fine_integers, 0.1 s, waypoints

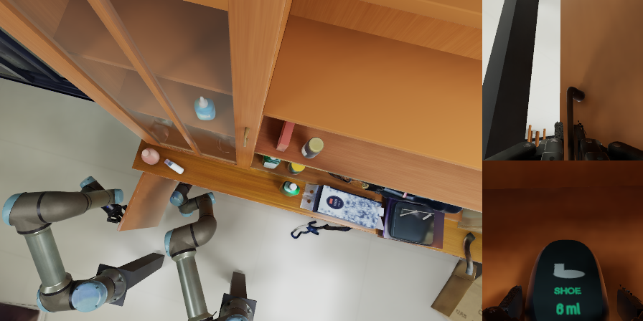R 698 117 23, 79 -10 -61, -13 -99 0, 87. L 275 394 194, -54 -65 -54, 77 -64 0, 12. Camera 444 -223 1919, 18 4 -98, 22 -98 0
69793,11701,2280,27559,-1764,13665,8701,27470,39352,19424,22121,10379,-12177,1203

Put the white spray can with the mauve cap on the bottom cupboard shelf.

64824,12701,5335,27517,-1872,13717,8724,27427,39393,19346,22127,10374,-12173,1153
